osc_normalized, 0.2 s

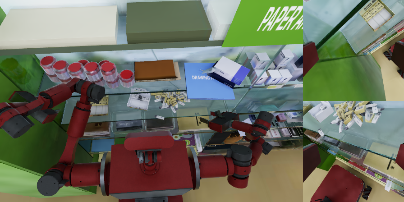R 301 -354 111, 60 55 -58, 50 -83 -27, 92. L 298 454 330, 56 1 -83, -52 -77 -37, 92. Camera -160 4 1051, 53 -3 -85, -6 -100 0

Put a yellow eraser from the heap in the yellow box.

[-0.028, 0.182, -0.072, 0.037, 0.042, 0.068, -0.99, 0.000, 0.000, 0.000, 0.000, 0.000, 0.000, -0.99]
